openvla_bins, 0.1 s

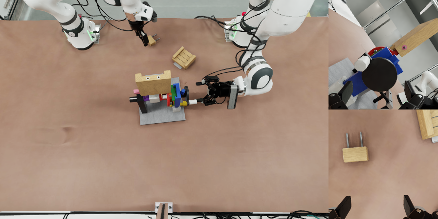R -128 -399 1005, 9 31 95, 53 79 -31, 88. L 151 -81 839, -99 11 -2, -8 -81 -58, 89. Camera 932, -2 -34 -94

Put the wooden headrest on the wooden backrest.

130 123 133 128 127 127 254 128 128 128 128 128 128 255
